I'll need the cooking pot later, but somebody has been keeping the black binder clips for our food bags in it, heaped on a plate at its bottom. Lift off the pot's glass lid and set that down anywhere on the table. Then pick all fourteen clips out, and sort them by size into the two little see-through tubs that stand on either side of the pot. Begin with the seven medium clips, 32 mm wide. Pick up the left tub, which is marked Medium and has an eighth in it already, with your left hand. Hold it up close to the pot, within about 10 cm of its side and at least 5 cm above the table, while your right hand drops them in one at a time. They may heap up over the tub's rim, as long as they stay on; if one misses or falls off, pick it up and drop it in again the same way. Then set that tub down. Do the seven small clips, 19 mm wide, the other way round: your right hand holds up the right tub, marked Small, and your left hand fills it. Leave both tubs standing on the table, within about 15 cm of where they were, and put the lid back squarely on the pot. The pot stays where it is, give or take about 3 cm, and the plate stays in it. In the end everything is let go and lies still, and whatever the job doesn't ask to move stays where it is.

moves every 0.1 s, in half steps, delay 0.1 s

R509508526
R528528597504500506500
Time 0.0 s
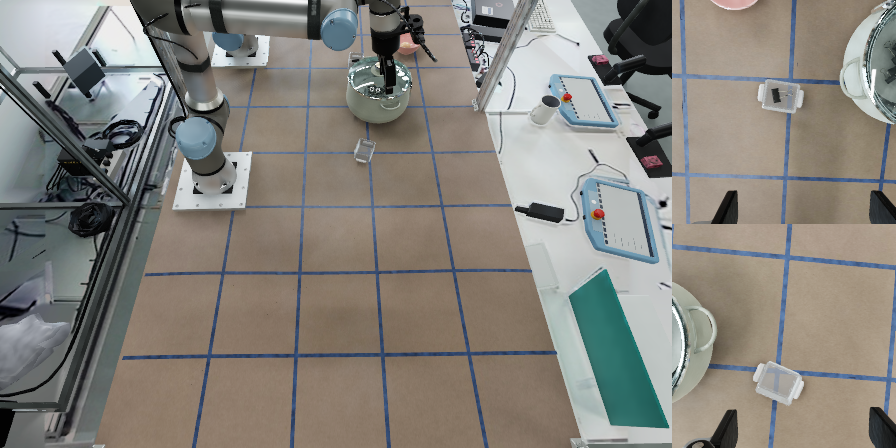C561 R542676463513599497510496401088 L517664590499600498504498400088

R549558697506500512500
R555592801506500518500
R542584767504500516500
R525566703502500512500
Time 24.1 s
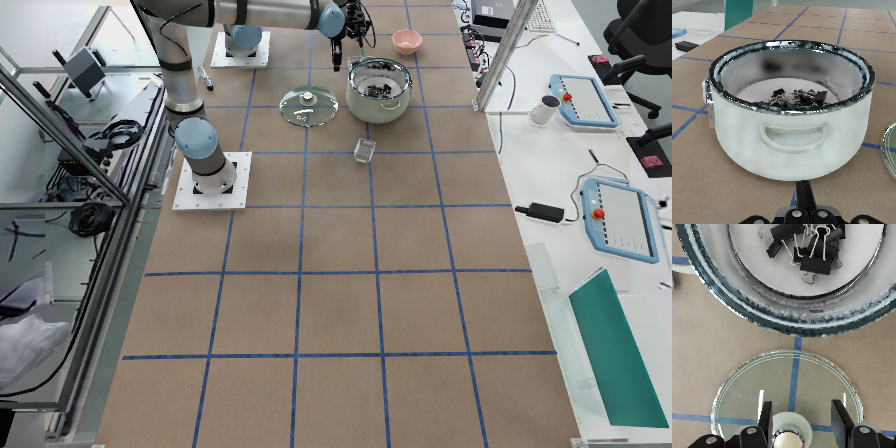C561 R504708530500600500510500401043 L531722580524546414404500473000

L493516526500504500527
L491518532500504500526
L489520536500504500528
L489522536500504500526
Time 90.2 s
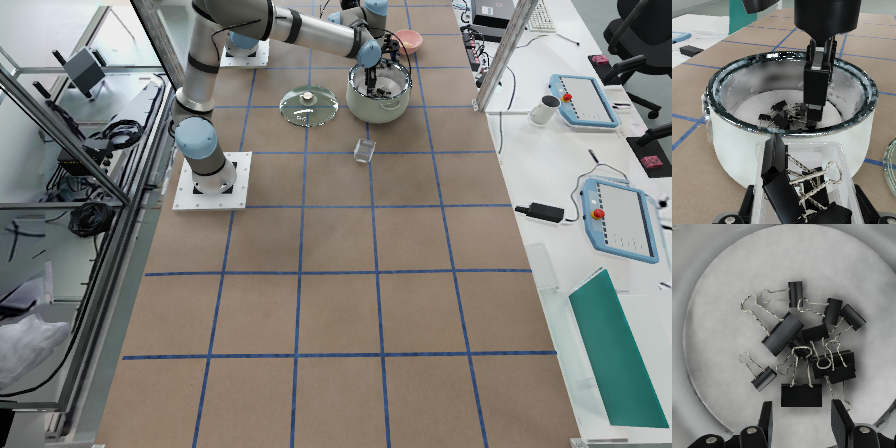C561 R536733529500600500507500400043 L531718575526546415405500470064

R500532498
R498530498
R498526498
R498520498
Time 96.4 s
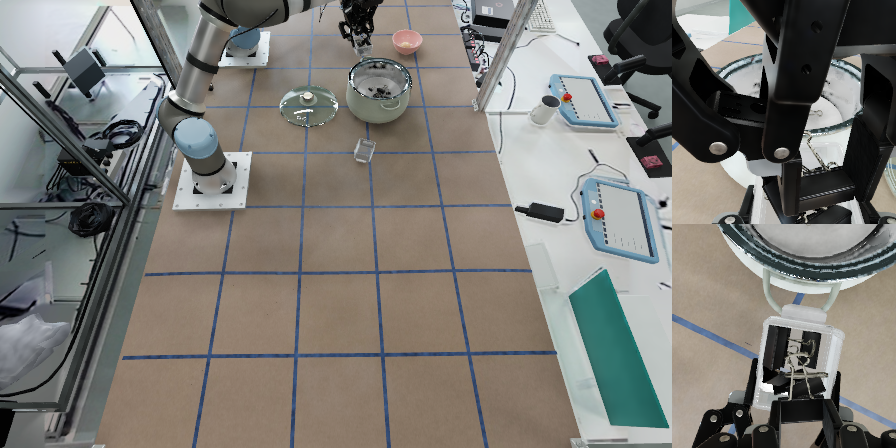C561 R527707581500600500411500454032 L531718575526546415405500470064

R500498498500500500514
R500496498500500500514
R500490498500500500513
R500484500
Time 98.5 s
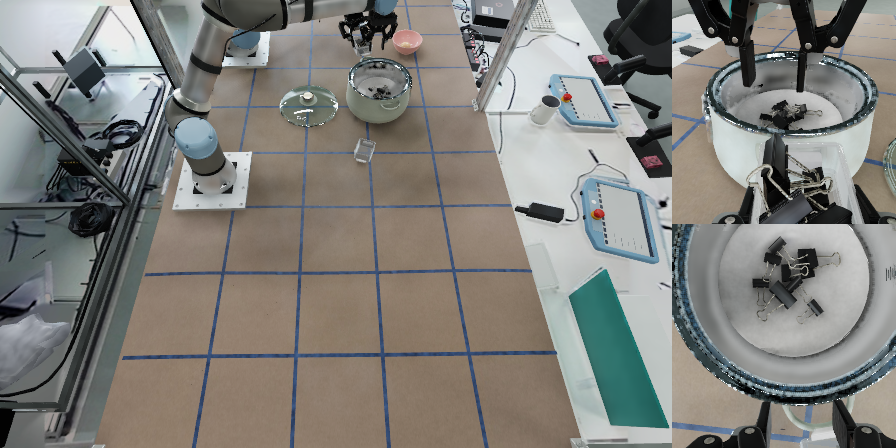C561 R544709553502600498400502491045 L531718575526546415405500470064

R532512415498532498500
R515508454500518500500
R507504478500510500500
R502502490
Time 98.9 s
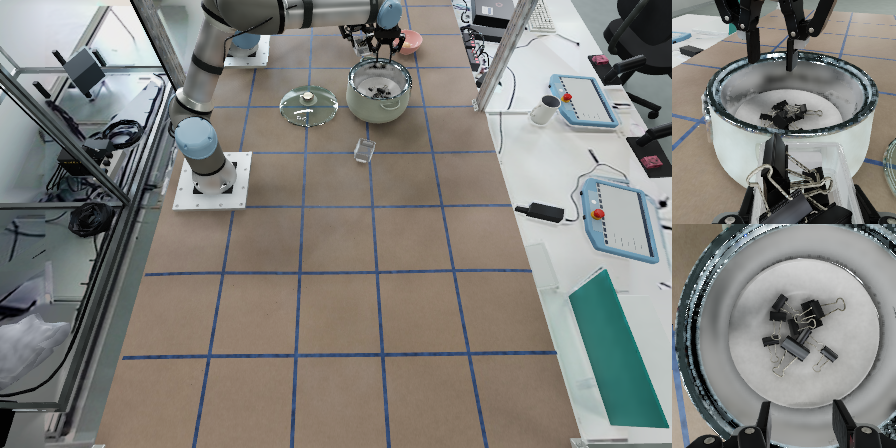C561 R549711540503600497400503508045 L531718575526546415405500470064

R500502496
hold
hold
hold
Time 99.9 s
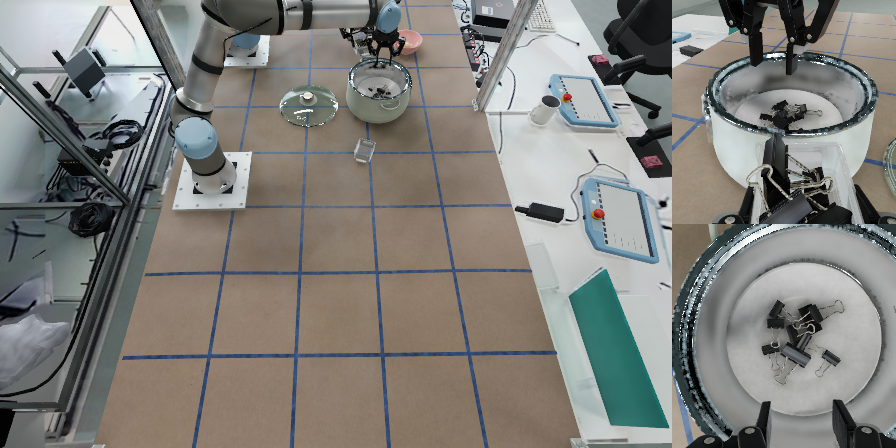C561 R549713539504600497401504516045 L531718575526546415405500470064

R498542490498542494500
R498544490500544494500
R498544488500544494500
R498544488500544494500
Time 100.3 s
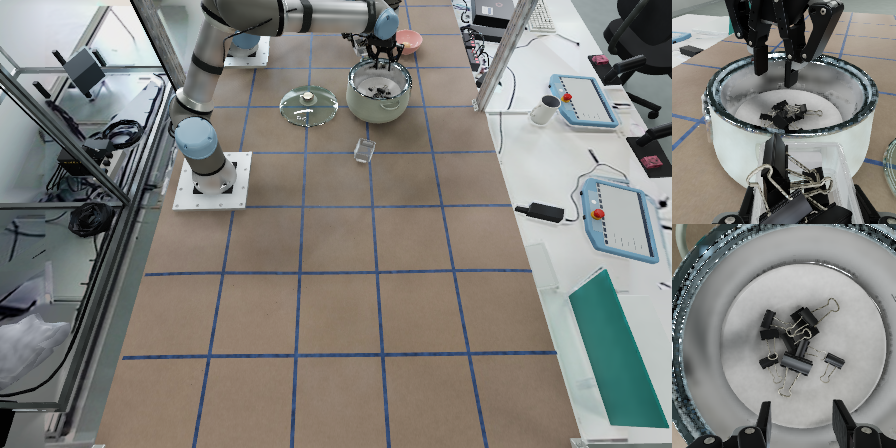C561 R549718538505600496406506533045 L531718575526546415405500470064

R498542488500544494500
R500542488500544494500
R500542488500544494500
R500544490500538496500
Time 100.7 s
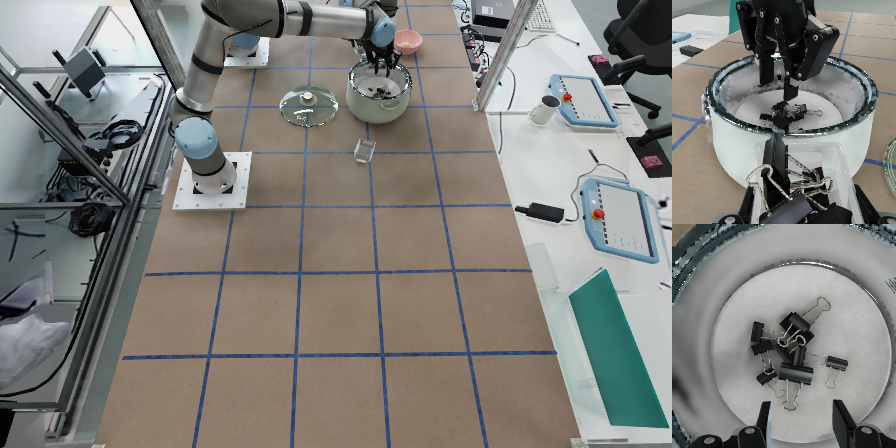C561 R549722537507600495414509550045 L531718575526546415405500470064

R500546490500532496500
R502548492498524498500
R502548492498516498500
R502548494498510500500
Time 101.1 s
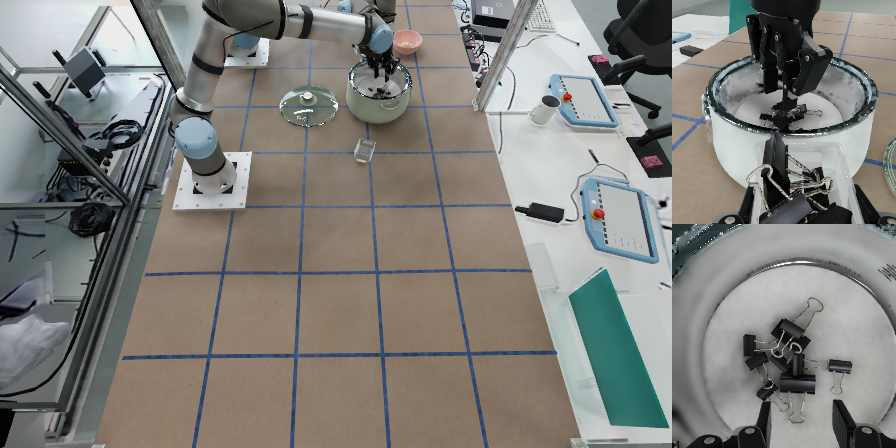C561 R549727536508599494422510562045 L531718575526546415405500470064

R504548494
R504546496
R504542496
R502538496
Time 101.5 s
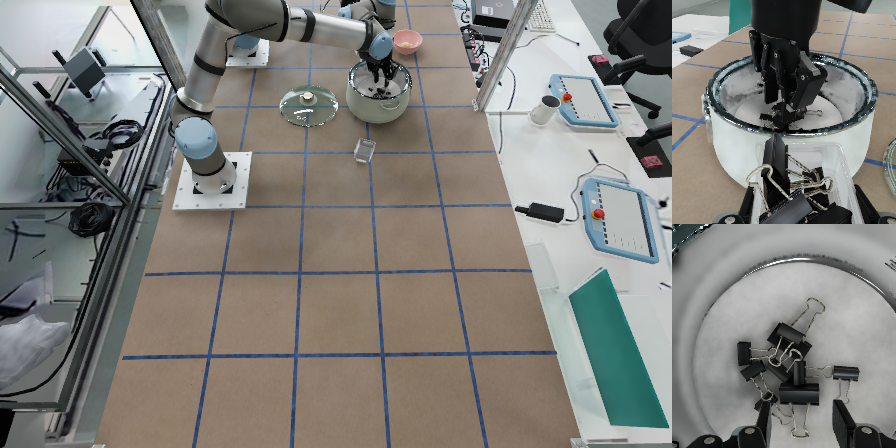C561 R549732535508599493424511564045 L531718575526546415405500470064

R502536496
R502532496
R502530496
R502524498
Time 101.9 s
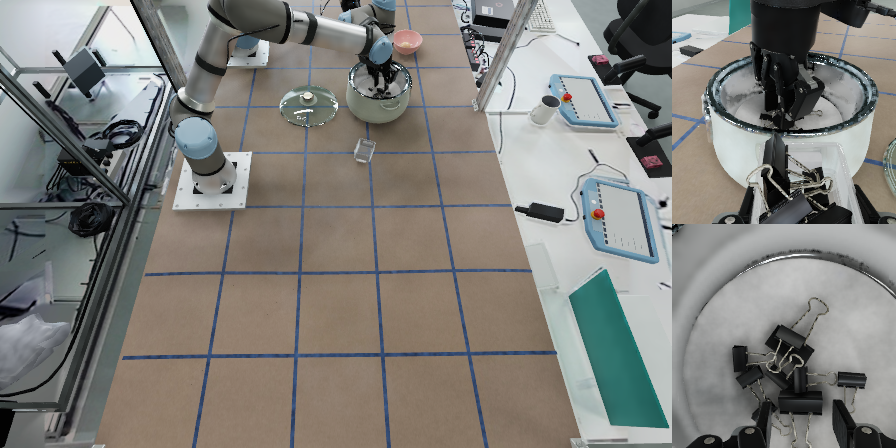C561 R549736535508599493424511564045 L531718575526546415405500470064

R502520498
R502514498
R500512498
R500508498500500500460
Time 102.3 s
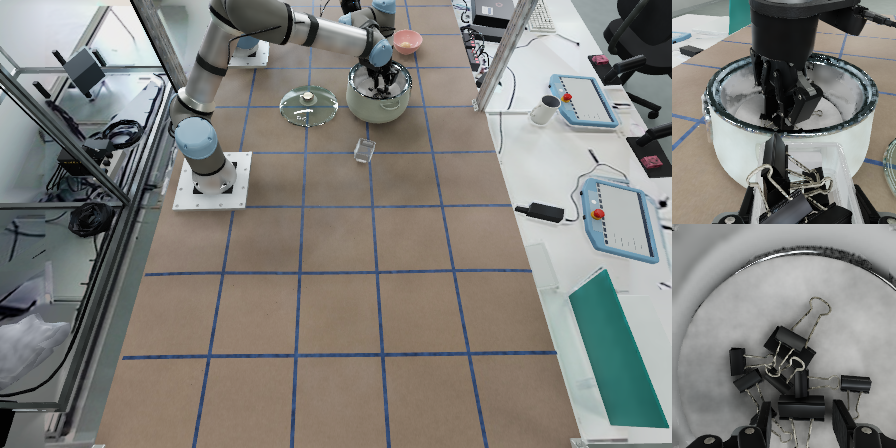C561 R549738535508599493424511564045 L531718575526546415405500470064

R500506498500500500460
R500506498500500500460
R500504498
R498506498500500502465
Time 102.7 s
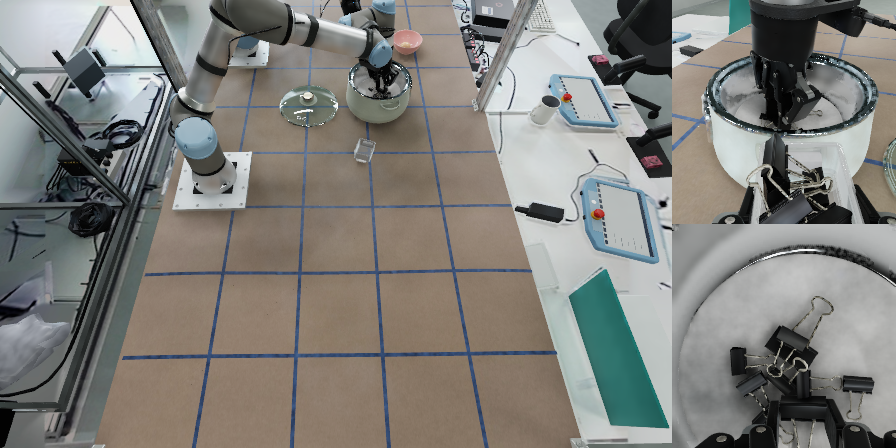C561 R550738534509599493424511564033 L531718575526546415405500470064

R498504498500500502468
R498504500500500502468
R498504500500500502468
R498504500
R498504498
R498504500
R498504500
R496480500
R494458502
R490424508
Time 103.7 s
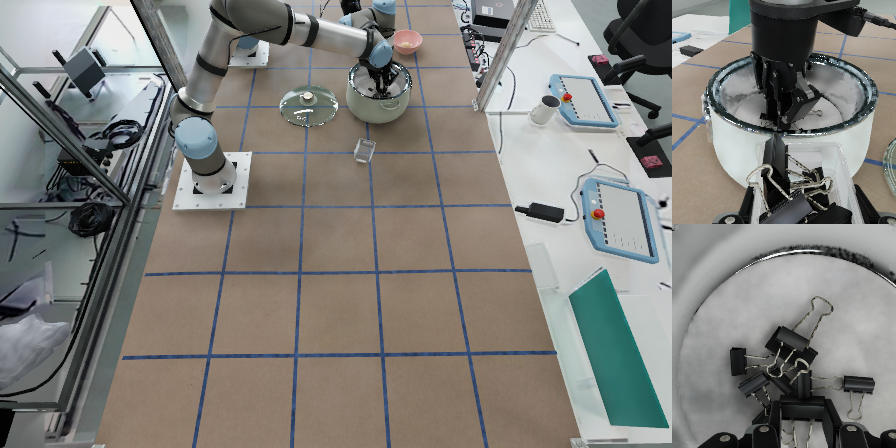C561 R549738534508599493424510565031 L531718575526546415405500470064

R488394514502500502490
R479368525506500506490
R469352531508500510490
R463340537510498512490
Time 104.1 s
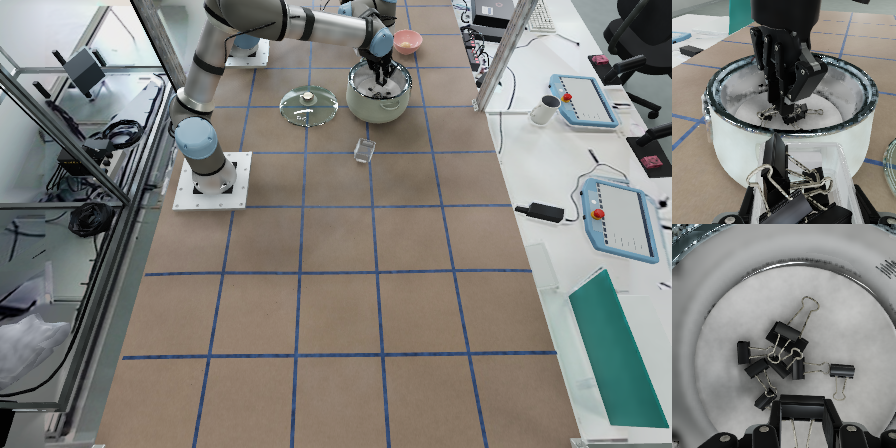C561 R548727536507600494424509565031 L531718575526546415405500470064

R457334541512498514490
R467370533510500512490
R475410523506500508490
R484446514
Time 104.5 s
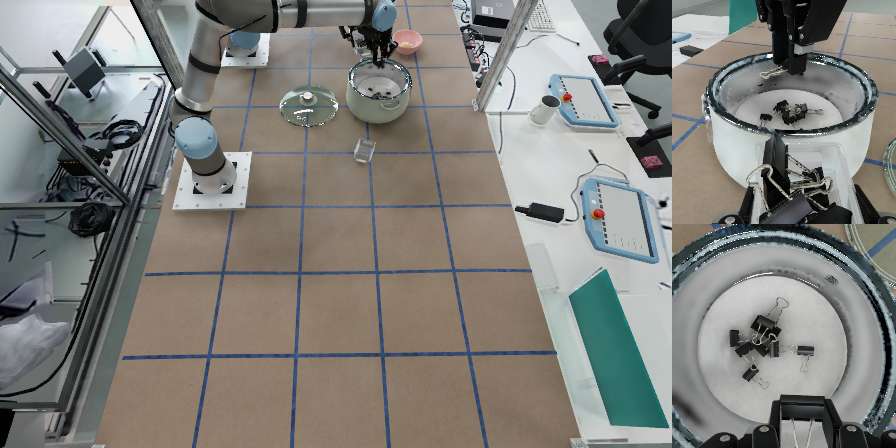C561 R544710540501600499424502565031 L531718575526546415405500470064

R492472508
R496484504
R498490502
R500494502
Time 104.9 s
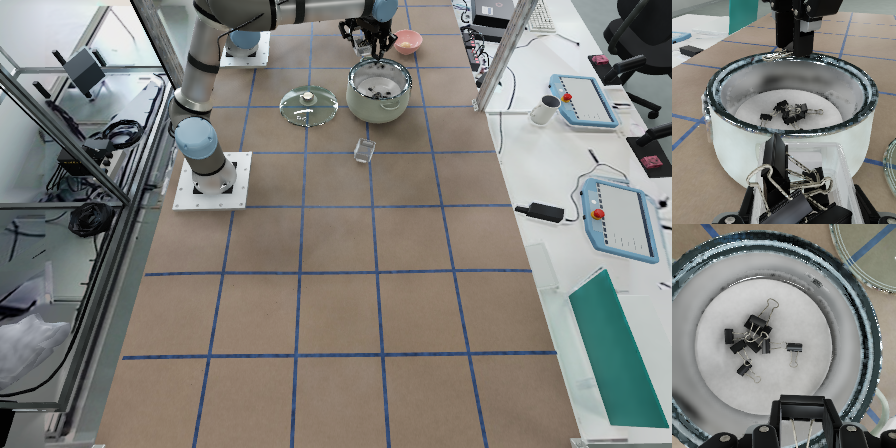C561 R542705541500600500424500565031 L531718575526546415405500470064

hold
hold
hold
hold
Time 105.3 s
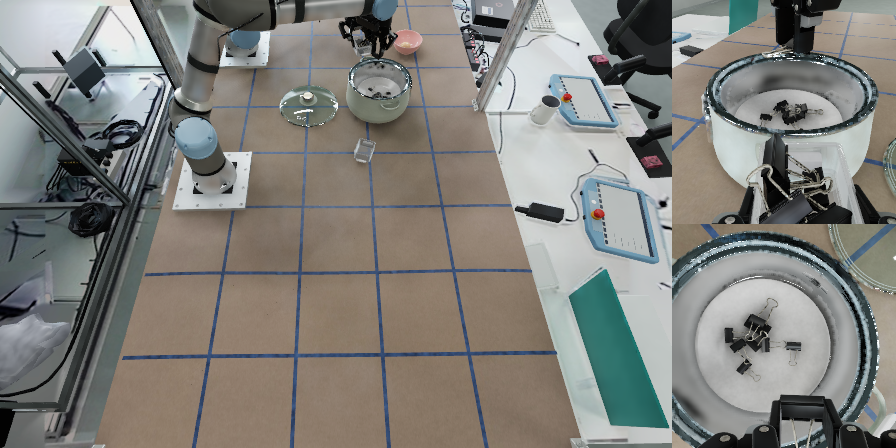C561 R542704541500600500424500565031 L531718575526546415405500470064

hold
R489504538
R457510627500504500490
R419518712500508500490
R422518694500508500490
R416518688500508500490
R439514627
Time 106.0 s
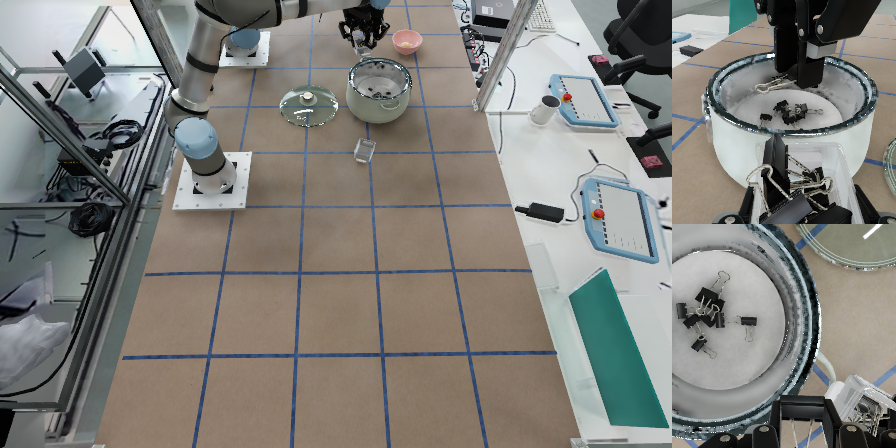C561 R536705560500600500425500566031 L531718575526546415405500470064

R460510581
R477508545
R488506520
R494504508
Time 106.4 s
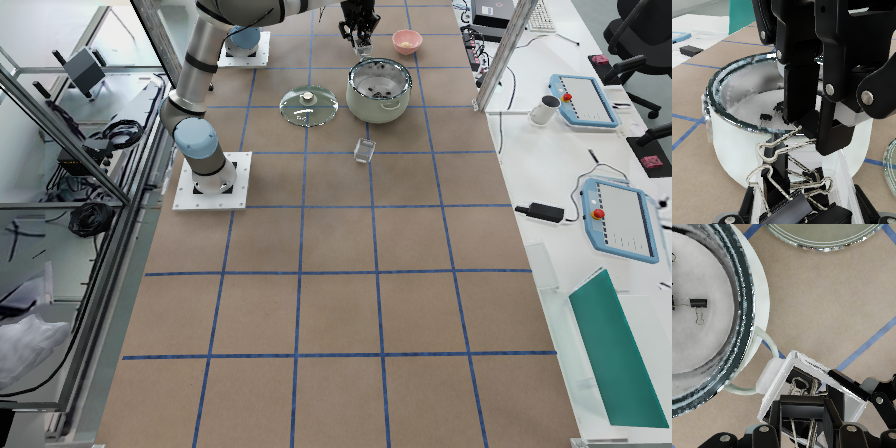C561 R530706572501600500426500568031 L531718575526546415405500470064

R498504502
R498504500
hold
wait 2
R500500498500500500514
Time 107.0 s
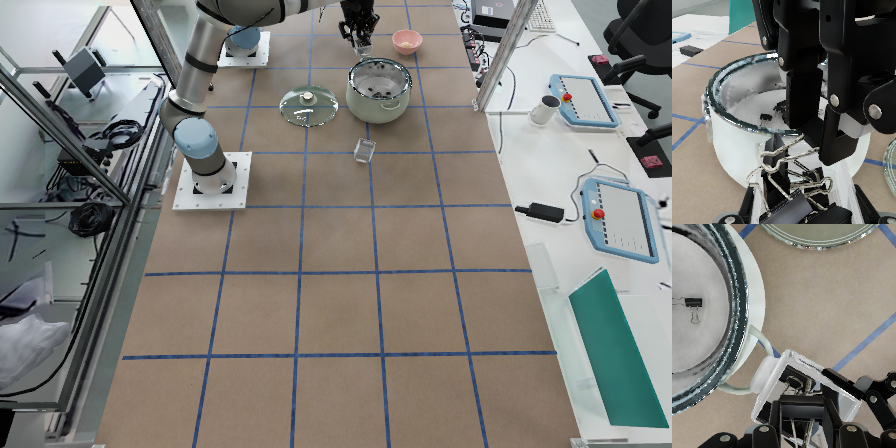C561 R529706573500600500427500568031 L531718575526546415405500470064

R500500498500500500509
R500498498500500500509
R500496500500500500509
R502484500500500500508
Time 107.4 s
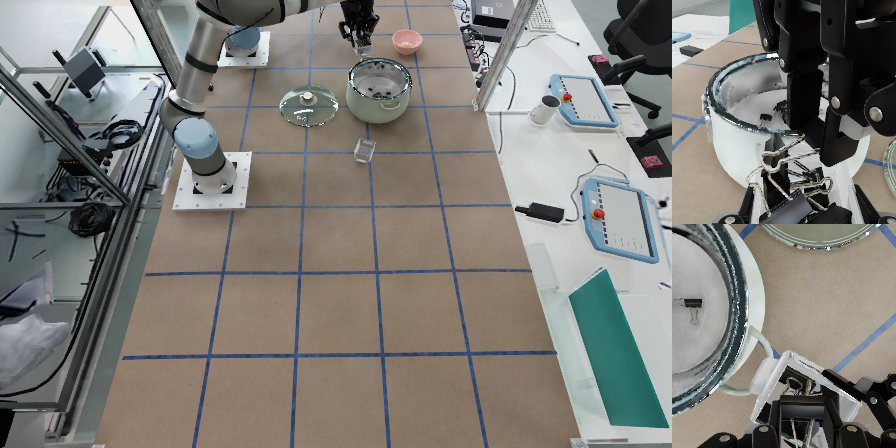C561 R529707573500600500427500568037 L531718575526546415405500470064

R502470500
R502470500
R502476500
R502482500
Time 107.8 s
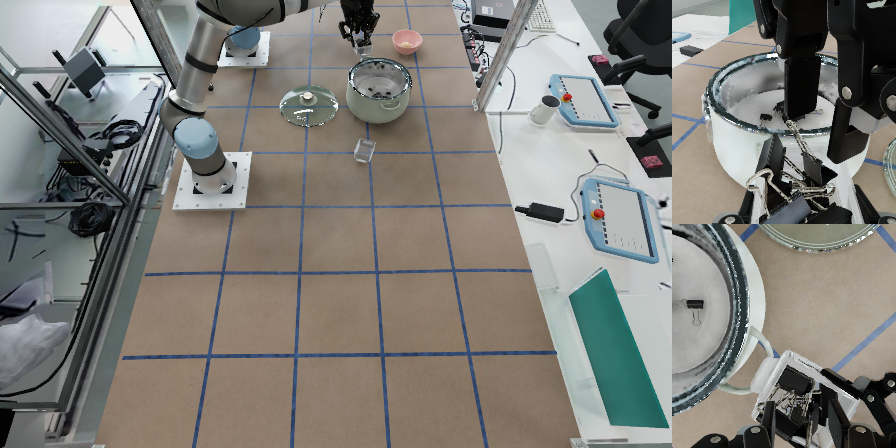C561 R529705573500600499427500568040 L531718575526546415405500470064

R502488500
R502490502
R502490502
R502492502
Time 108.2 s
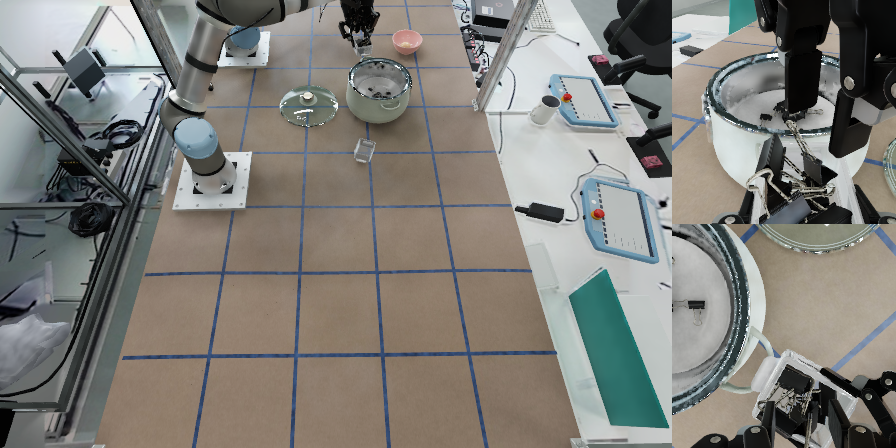C561 R529704573500600499427500568040 L531718575526546415405500470064

R502492500
R502496500
hold
hold
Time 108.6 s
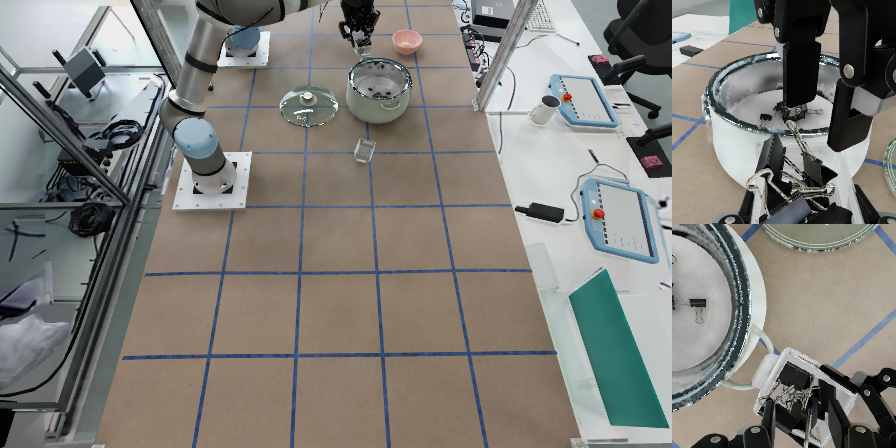C561 R529703573500600500427500568040 L531718575526546415405500470064

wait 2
R513504472500502500500
R544512401500512500500
R574522310500524500500
R590532230500534502500
R573528266500528502500
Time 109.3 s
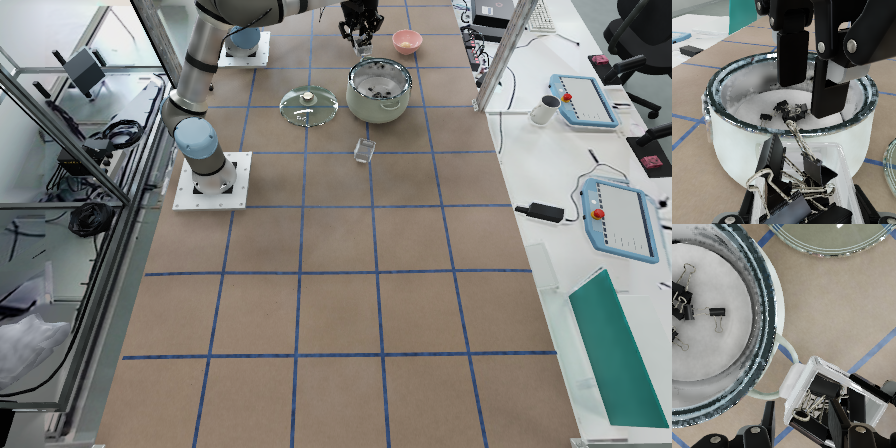C561 R534704563500600500430500571040 L531718575526546415405500470064

R558530255500530502500
R537528297500524500500
R523520351500518500500
R512514404500512500500
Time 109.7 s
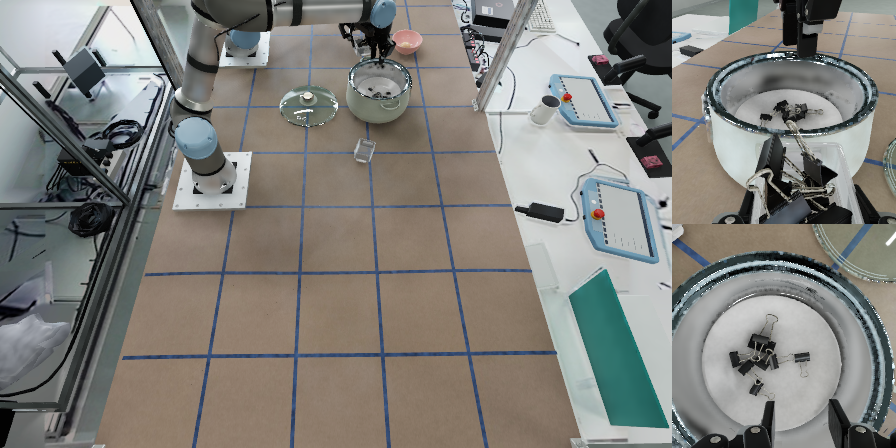C561 R543707534500600500439500579040 L531718575526546415405500470064

R505508448500506500500
R501506476
R500504490
R498504496
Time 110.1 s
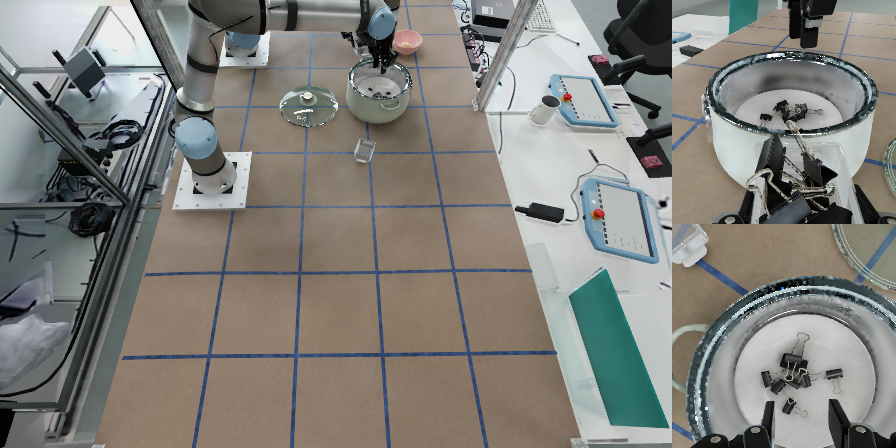C561 R544708525500600500442500581040 L531718575526546415405500470064

hold
hold
hold
hold
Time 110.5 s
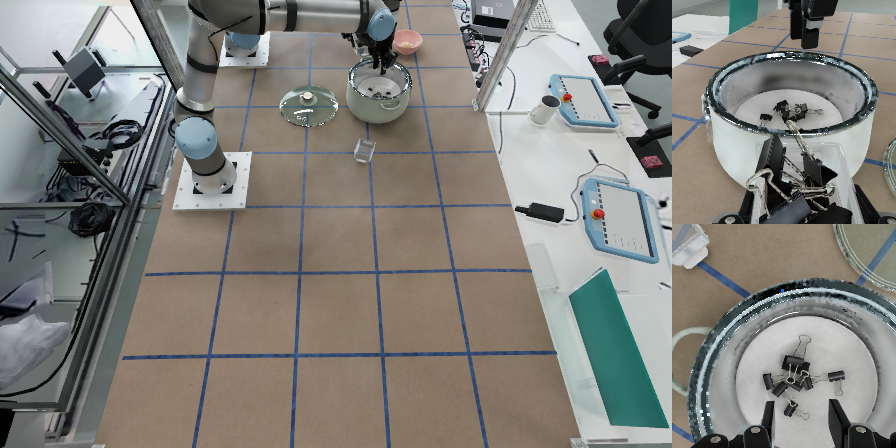C561 R543709524500600500442500581040 L531718575526546415405500470064

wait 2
R498510500500504500500
R498520500500508500500
R496530498500512500500
R494538496500514500500
R494544494500516500500
R492546494500516500500
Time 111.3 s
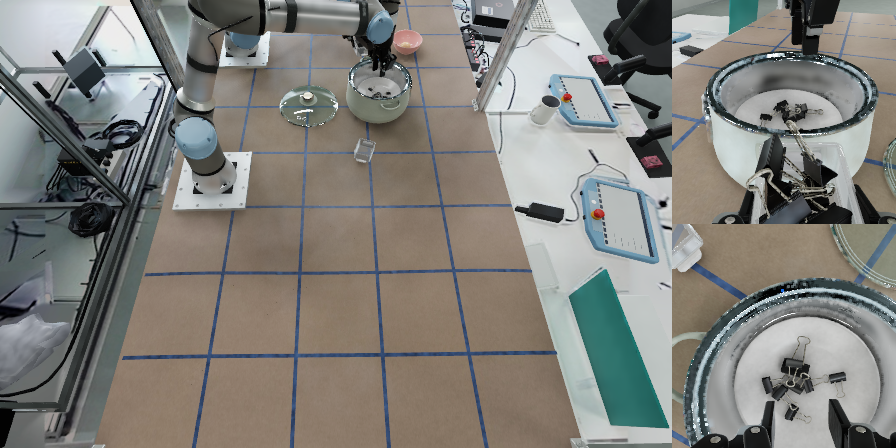C561 R543711524500600500445500584040 L531718575526546415405500470064

R494548494500516500494
R494548492500516500494
R494550492500516502493
R494550492500516502490
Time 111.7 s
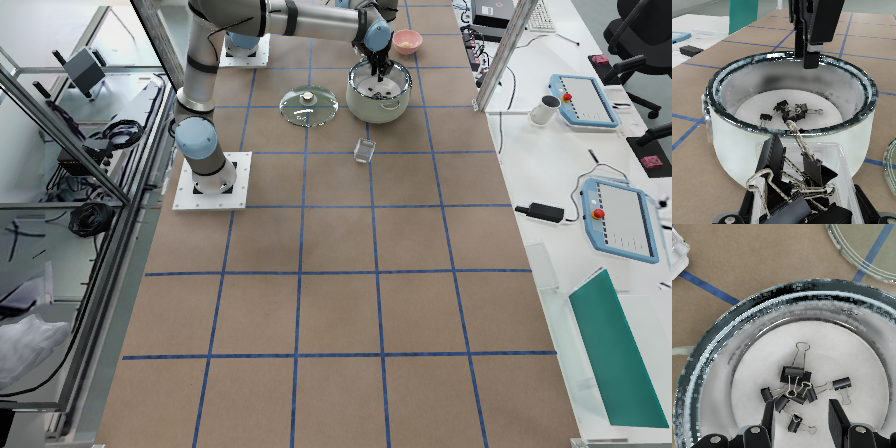C561 R542716524501600500451500587038 L531718575526546415405500470064

R494550492500516502500
R494550494500516500500
R494548494500514500500
R494548494500512500500
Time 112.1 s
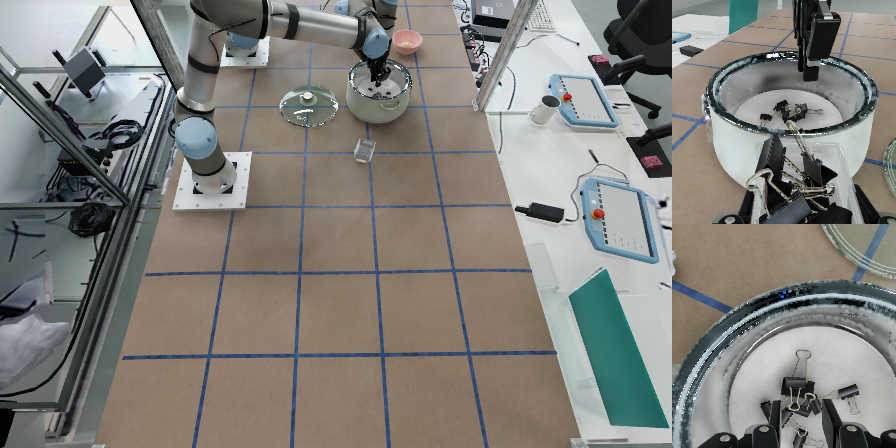C561 R541722523500600500456500590031 L531718575526546415405500470064

R496548494500510500500
R496550494500508500500
R498550496500506502500
R498550496
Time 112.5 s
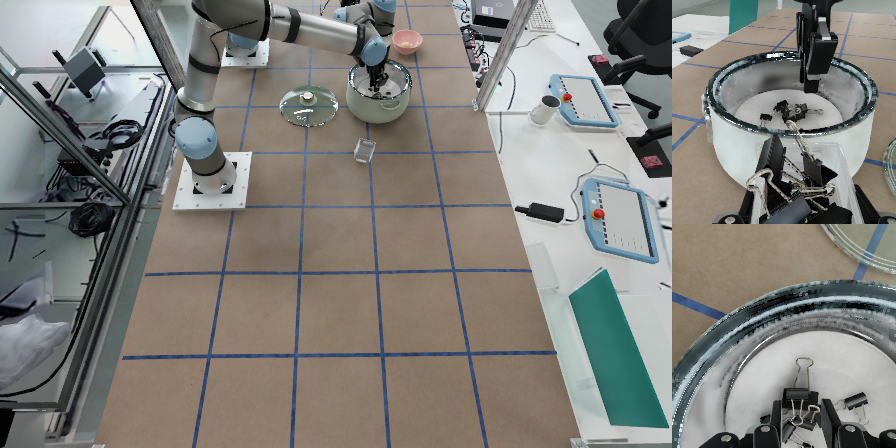C561 R541727523501600500460500592030 L531718575526546415405500470064

R500546498
R500542498
R500538498
R500536498
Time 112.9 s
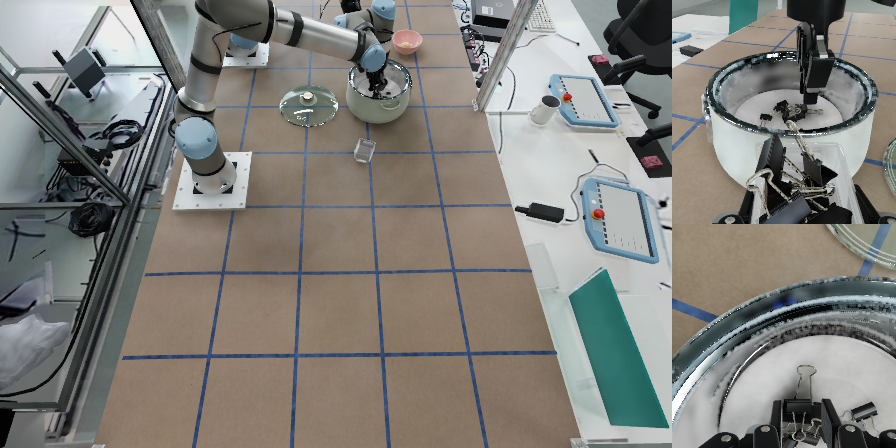C561 R541732523500600500461500592030 L531718575526546415405500470064

R500532498
R500530498
R500524498
R500520498
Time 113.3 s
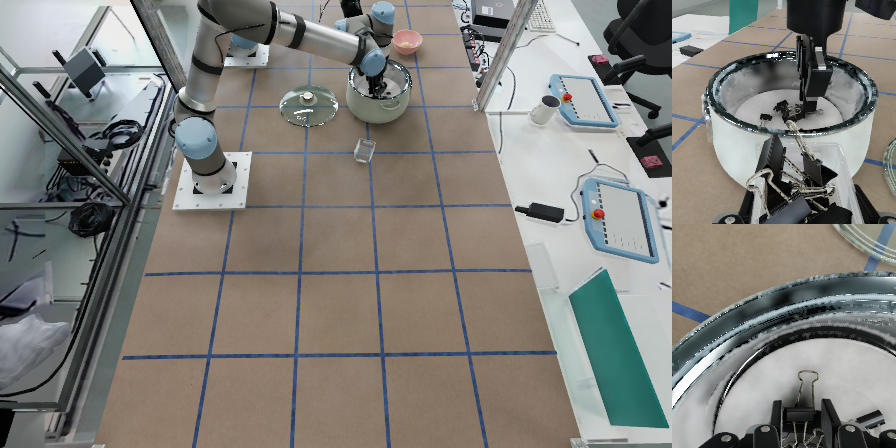C561 R541735523500600500461500592030 L531718575526546415405500470064

R500514498
R500510498
R500506498500502500470
R500506498500502500470
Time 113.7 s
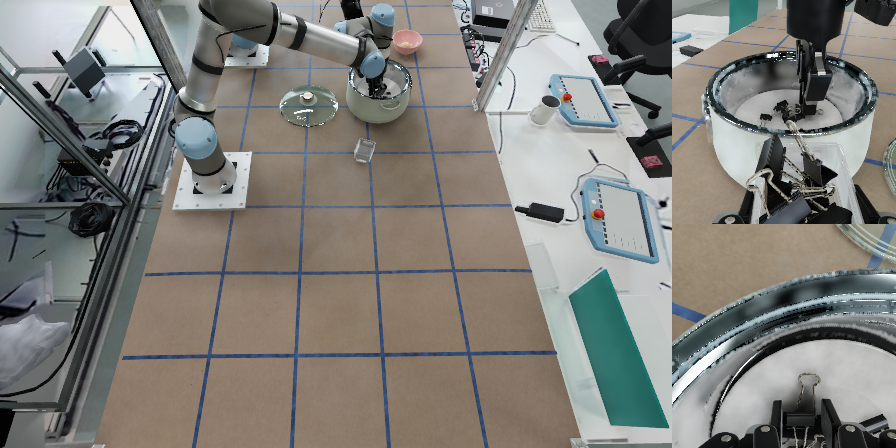C561 R541737523500600500461500592030 L531718575526546415405500470064

R500504498500500500470
hold
R500502498498500500481
R500502500498500500482
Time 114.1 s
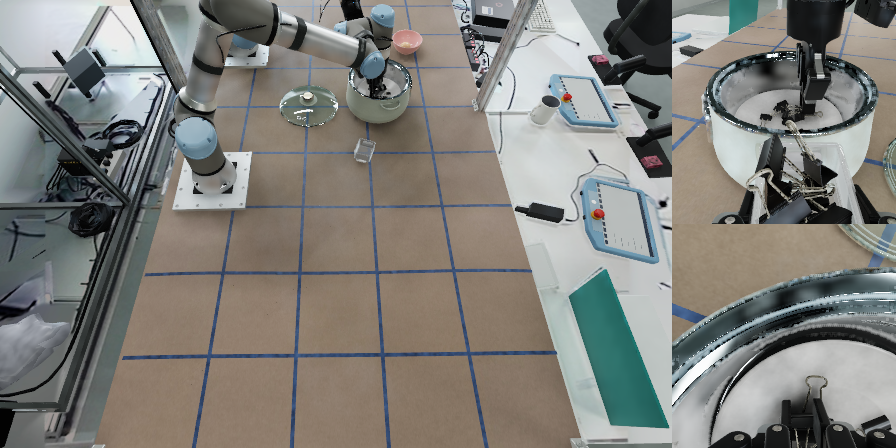C561 R541737523500600500462500592018 L531718575526546415405500470064

R500502500498500500482
R500500500498500500482
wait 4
R500486502500496500490
R502472506500492500490
R506468512500482500490
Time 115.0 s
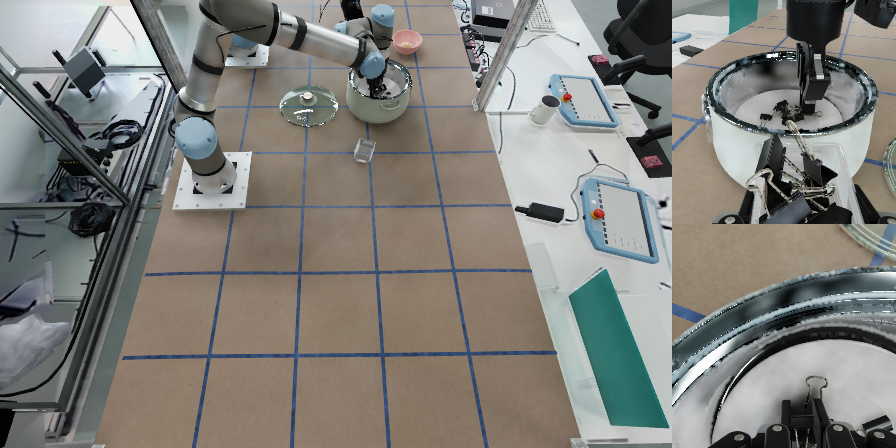C561 R541737522500600500462500592018 L531718575526546415405500470064

R510464520500476500490
R515464526500470500490
R517468528500466500490
R517472530500464500490
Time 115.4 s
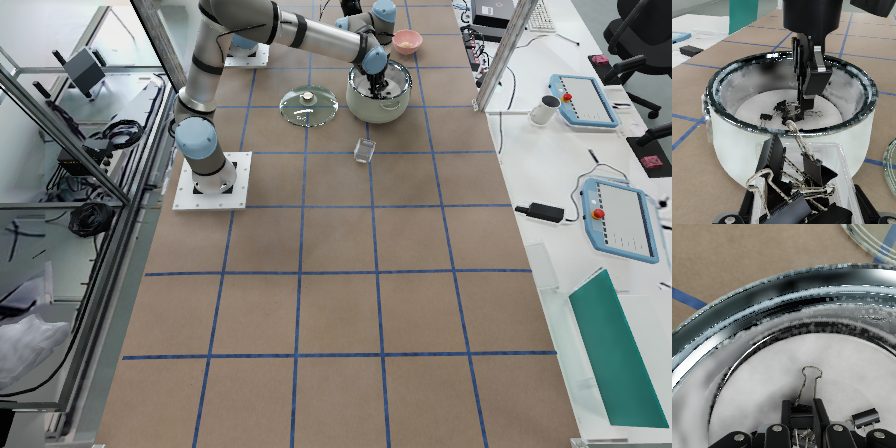C561 R542734524500600500454500589018 L531718575526546415405500470064

R517476530500464500490
R513480524500472500490
R508486516500480498490
R506490510500488498490
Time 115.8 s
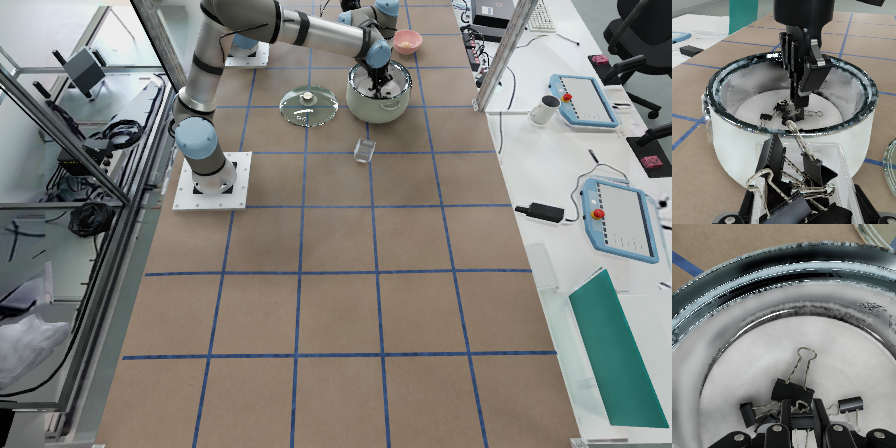C561 R543732527499600500442500582018 L531718575526546415405500470064

R502494506500494498490
R502494504
R502494504
R502496502
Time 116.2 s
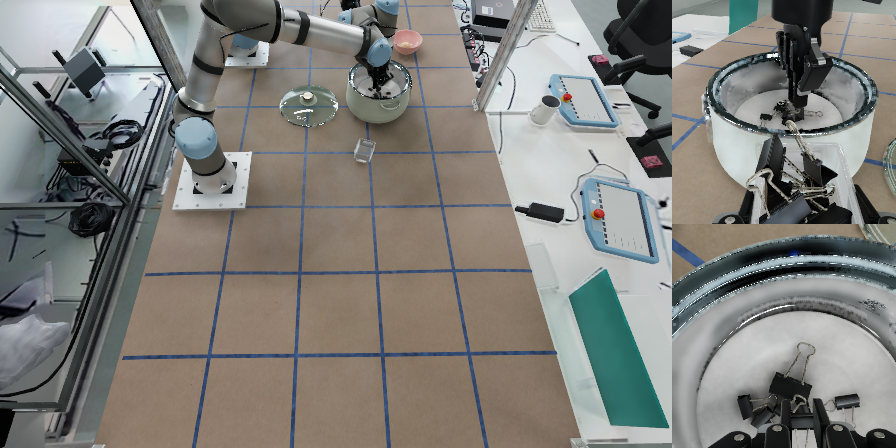C561 R544731528500600500439500579018 L531718575526546415405500470064

R502496502
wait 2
R504500506500486500490
R506502512500472500490
R510504518500458502490
R511506522500448502490
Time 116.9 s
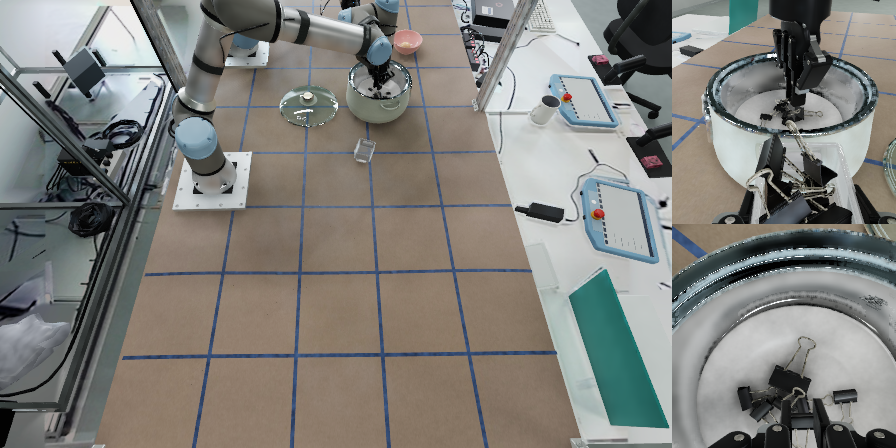C561 R544730529501600500435501576018 L531718575526546415405500470064

R513508524500444502490
R513508526500442502490
R513508526500442502490
R513508526500442502490
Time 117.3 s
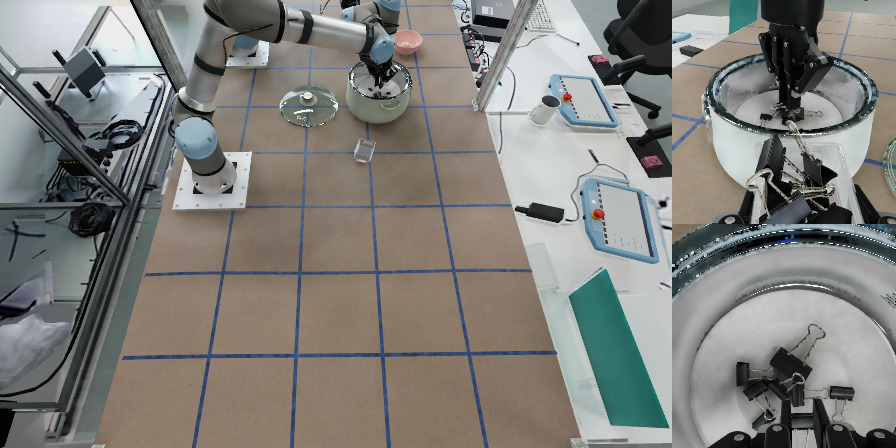C561 R546731532500600500420500560018 L531718575526546415405500470064

R508516520500452502490
R506526516500464500490
R504530510500476500490
R502534506500486500490
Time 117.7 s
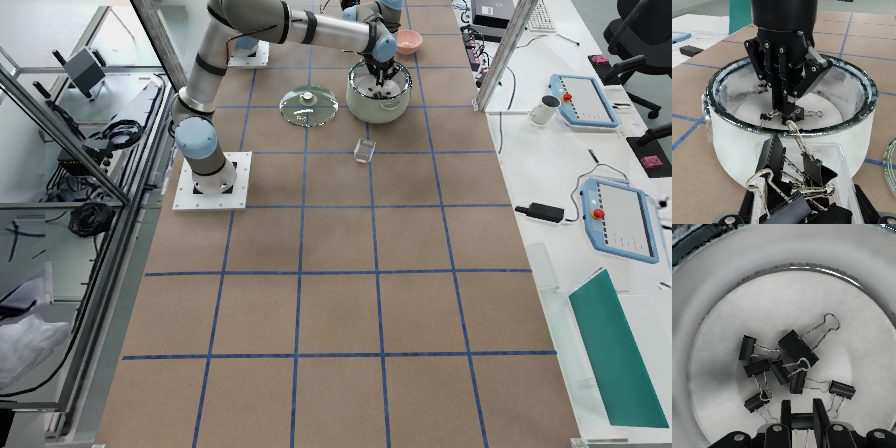C561 R547732534500600500409500542018 L531718575526546415405500470064

R500532502500494500490
R498532500
R498526498
R498520498
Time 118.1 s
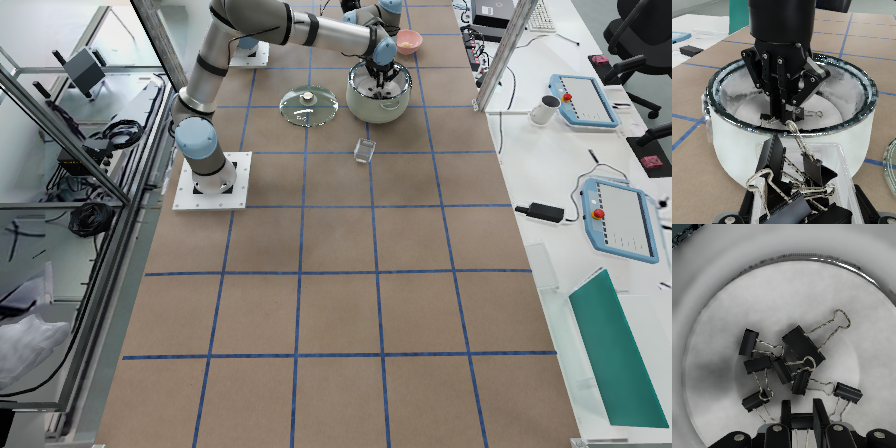C561 R548735535501600500408501538018 L531718575526546415405500470064

R496514498500500502514
R496510498500500502510
R496506498500500502510
R498502500500500502510
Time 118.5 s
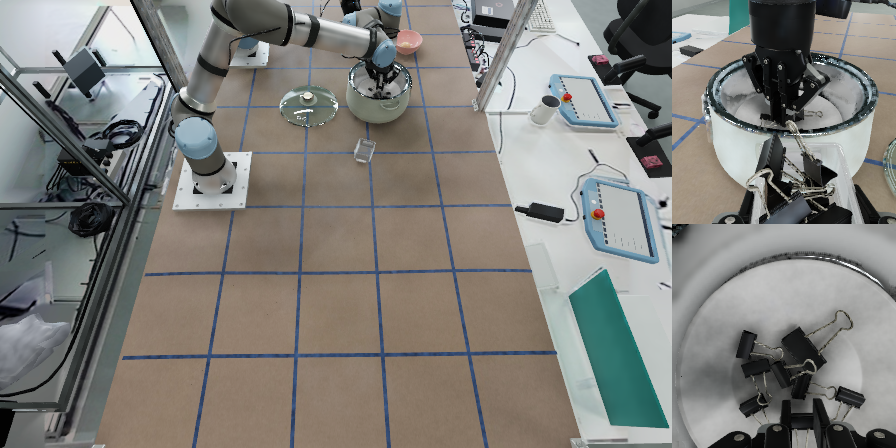C561 R548737535500600500408500538019 L531718575526546415405500470064

R498470498500502500509
R500438498
R498422490500520498500
R498410484502536496500
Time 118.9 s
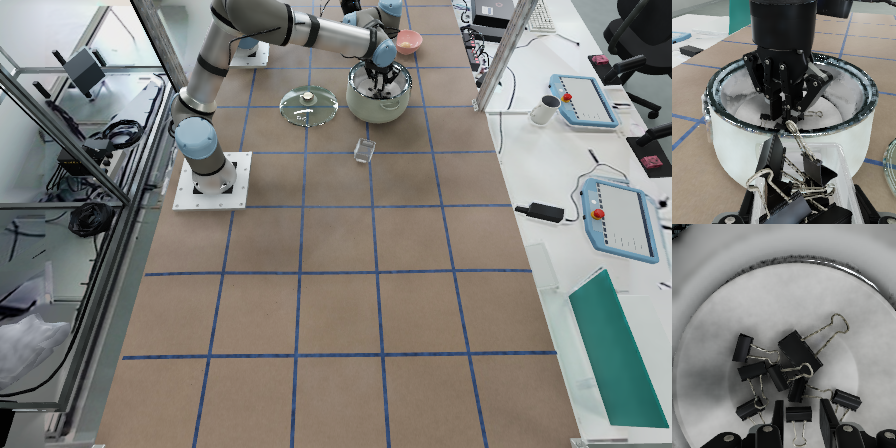C561 R547735535499600500408500539028 L531718575526546415405500470064

R495416478502550494507
R493424474502560494507
R491432470504564494510
R489438468504568494510
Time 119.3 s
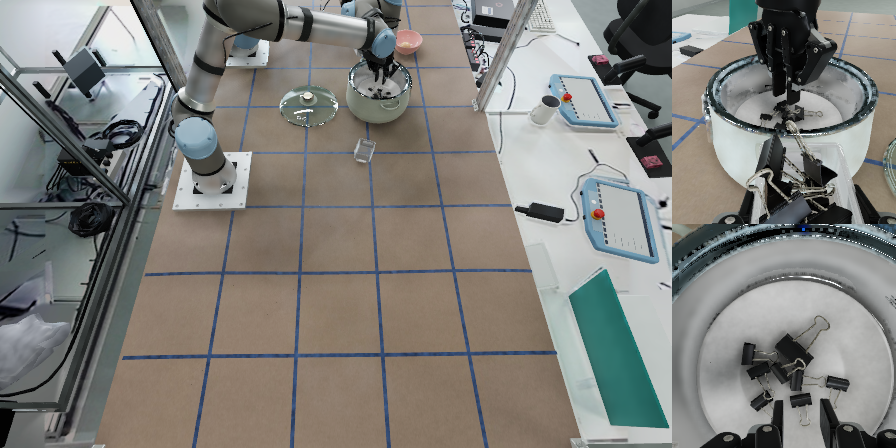C561 R547726532501600500416501555030 L531718575526546415405500470064

R489440468504568494509
R489440468504568494507
R489440468506568494508
R489440468506568494508
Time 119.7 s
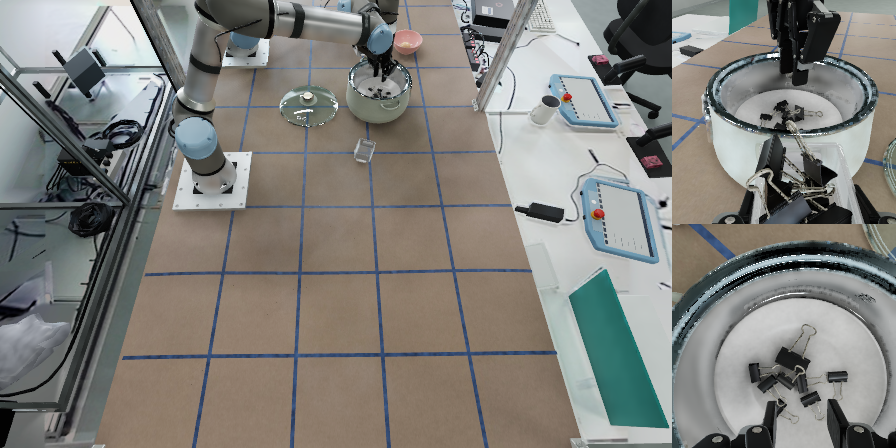C561 R545719529503600501435501576039 L531718575526546415405500470064

R491454476504552494505
R494466484504536496500
R498478492502522496500
R500484496500512498500
